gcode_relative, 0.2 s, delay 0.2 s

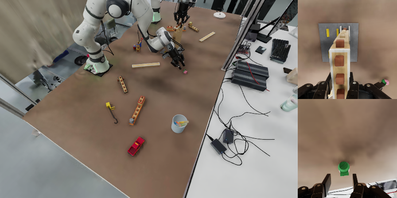R 650 -214 56, 72 -11 -69, 25 96 11, 46. L 493 22 264, -2 -17 -98, 100 -8 0, 32. Camera 850 -1135 850, -29 50 -82, 87 49 -1

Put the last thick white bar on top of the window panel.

T1 G91 G1 X0.0 Y0.0 Z0.0 A0.0 B0.0 C0.0 S46.2
T2 G91 G1 X0.0 Y0.0 Z0.4 A0.0 B0.0 C0.0 S0.0
